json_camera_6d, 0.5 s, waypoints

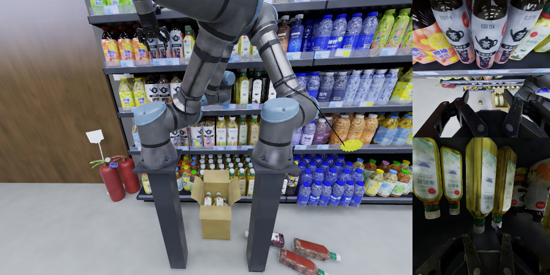R -35 -440 1133, -53 -36 77, -85 27 -46, 58. L -252 -453 837, 7 57 82, 100 -1 -8, 88. Camera 256, -4 -90 -43
{"right": {"position": [-0.035, -0.440, 1.133], "rotation": [0.040, 0.894, 0.447, -0.848, 0.267, -0.458], "gripper": 0.058}, "left": {"position": [-0.252, -0.453, 0.837], "rotation": [0.036, -0.824, 0.566, 0.997, -0.009, -0.075], "gripper": 0.088}}

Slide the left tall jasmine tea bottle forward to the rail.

{"right": {"position": [-0.049, -0.460, 1.186], "rotation": [0.043, 0.901, 0.432, -0.892, 0.229, -0.389], "gripper": 0.058}, "left": {"position": [-0.252, -0.453, 0.837], "rotation": [0.036, -0.824, 0.566, 0.997, -0.009, -0.075], "gripper": 0.088}}
